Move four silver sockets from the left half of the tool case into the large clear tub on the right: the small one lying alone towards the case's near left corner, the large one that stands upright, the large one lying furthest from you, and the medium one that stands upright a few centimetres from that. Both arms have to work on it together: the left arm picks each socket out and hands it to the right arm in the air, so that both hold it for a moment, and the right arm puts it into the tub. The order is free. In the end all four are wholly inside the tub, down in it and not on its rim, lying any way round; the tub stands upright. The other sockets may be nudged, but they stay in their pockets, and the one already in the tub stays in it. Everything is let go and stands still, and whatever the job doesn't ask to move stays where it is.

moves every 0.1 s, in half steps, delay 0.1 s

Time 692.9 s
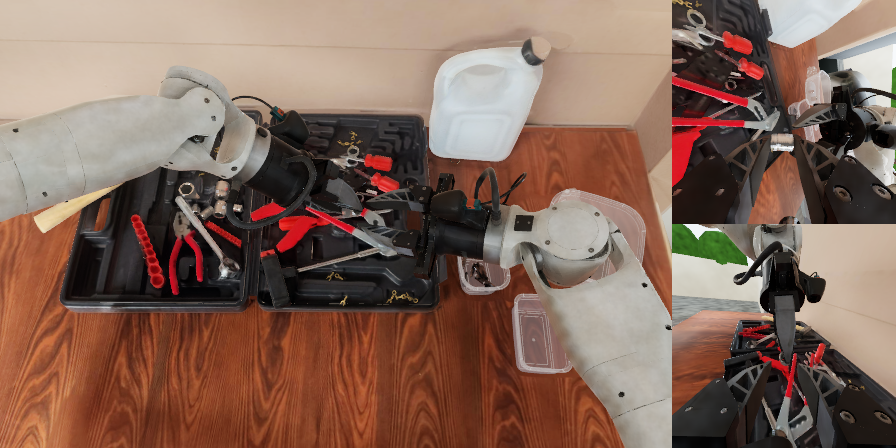C562 R512664338409526531530491595032e585637241 L509664340577564493560425474024e411591293

R476508505 L508496492
R488504503
R496500502
hold
hold
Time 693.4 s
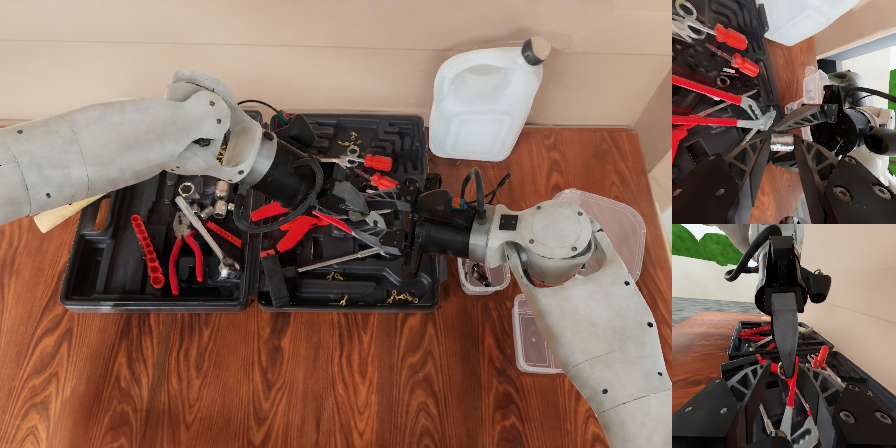C562 R509665339408526531530492595033e583639242 L511664338577563492560424475024e411591294

R498500502500500500468
R498500500500498500468
R498500500500498500482
R500500500500500500484
R500500498500500500484
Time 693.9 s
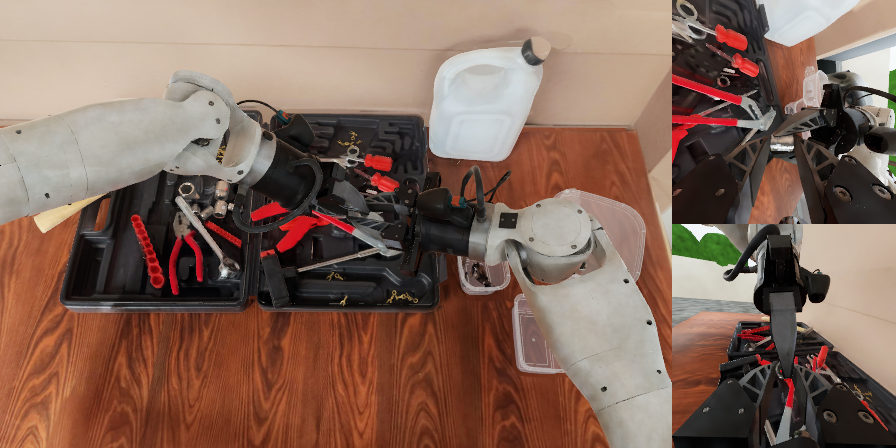C562 R509665339408526531529492595018e583639243 L511664338577563493560424476024e411591293

R500500498500500500484
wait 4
L500500500500502500514
L500500500500502500511
L502500502500500498508
hold
L488498505
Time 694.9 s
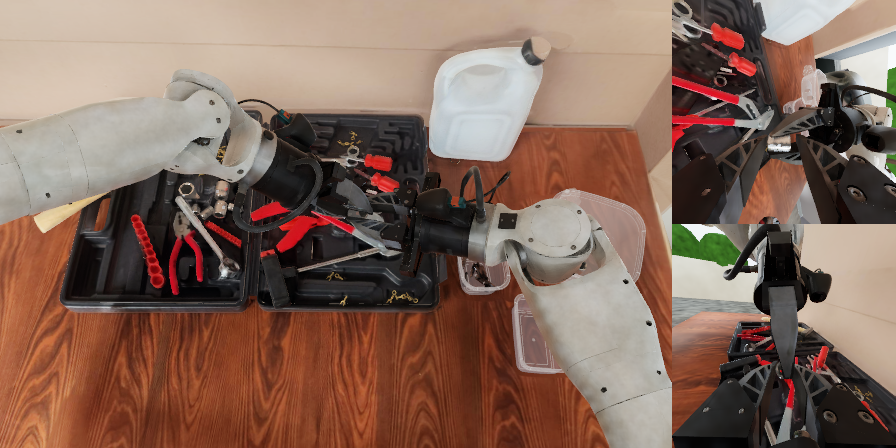C562 R509665339408526531530492595018e583639242 L512663338578562492559423475034e410591293

L480490505
R512498497 L458476508502498504500
R524494493 L443466511502496508500
R559486485498502494490 L419482529507490520500
R585482477493504488490 L406504541512484531500
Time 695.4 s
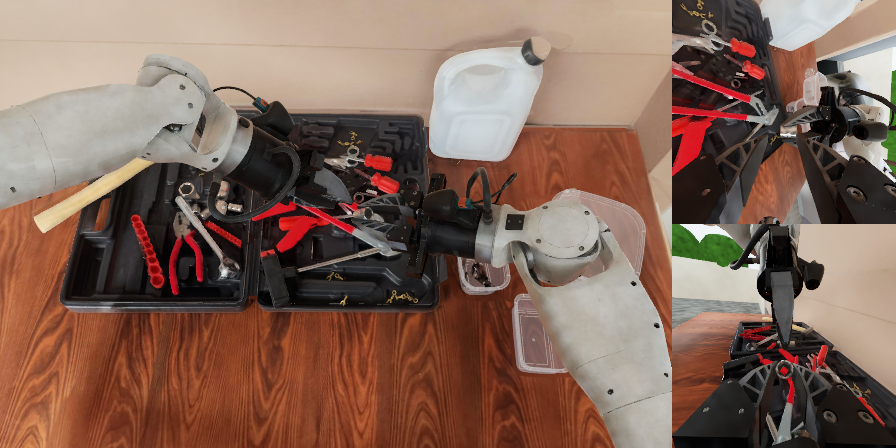C562 R512664338408526530529492595018e585637241 L502659340575566494563426475034e406587291

R615492488487510479490 L403520548512480539500
R630502495482514469490 L405526549514480543500
R638504504482516463490 L408530547515480545500
R639502510480518459490e528454496 L412530545515478545500
R639504512477520455490e521458509 L412530543515478545500
